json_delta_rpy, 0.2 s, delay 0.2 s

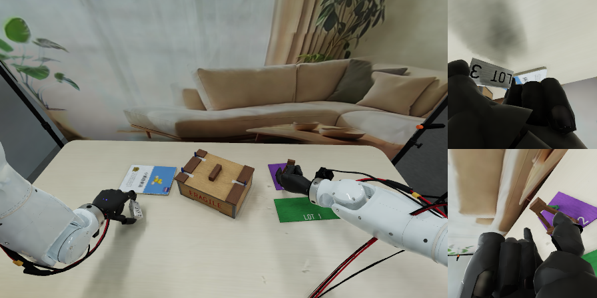R 575 -255 112, 80 -26 -54, -32 -95 -2, 55, tips -20 -119 200, -17 -185 197, -20 -127 109, -5 -129 101, 11 -125 93. L 440 331 53, 14 -39 -91, 94 34 0, 67, tips -45 90 193, -40 170 192, -33 122 110, -15 126 104, -3 128 97. Camera 82 -11 704, 72 1 -70, 0 -100 -1

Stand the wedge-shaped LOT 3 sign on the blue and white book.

{"right": {"grip": 0.61}, "left": {"position": {"x": 17.0, "y": 5.4, "z": 1.0}, "rotation": {"roll": -0.8, "pitch": -1.2, "yaw": 8.2}, "grip": 0.55}}
